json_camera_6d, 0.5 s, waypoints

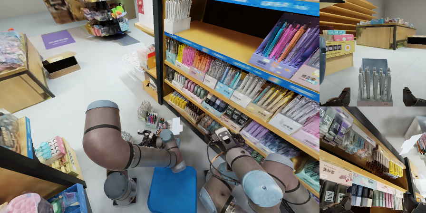R 286 120 605, 6 -33 94, -100 3 7, 88. L -175 234 889, -94 -3 35, 25 -74 62, 87. Camera 966, -3 -65 -76
{"right": {"position": [0.286, 0.120, 0.605], "rotation": [0.052, 0.943, 0.329, -0.997, 0.030, 0.072], "gripper": 0.088}, "left": {"position": [-0.175, 0.234, 0.889], "rotation": [-0.245, -0.672, -0.698, 0.255, -0.740, 0.623], "gripper": 0.087}}

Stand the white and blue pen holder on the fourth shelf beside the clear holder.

{"right": {"position": [0.286, 0.120, 0.605], "rotation": [0.052, 0.943, 0.329, -0.997, 0.030, 0.072], "gripper": 0.088}, "left": {"position": [-0.231, 0.240, 0.918], "rotation": [-0.246, -0.679, -0.691, 0.263, -0.733, 0.627], "gripper": 0.088}}
